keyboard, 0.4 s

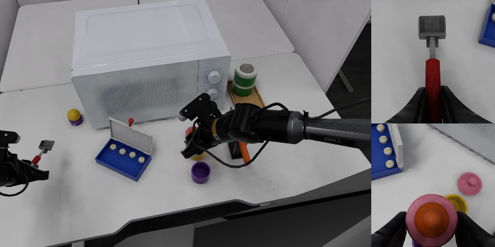R 27 620 415, -40 82 41, 71 -1 71, 46. L -389 646 337, 5 84 53, 99 1 -11, 14. Camera 796, 0 80 59, 100 0 0

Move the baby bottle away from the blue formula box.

R> d41 r12 w16 e1 x7 L> x14
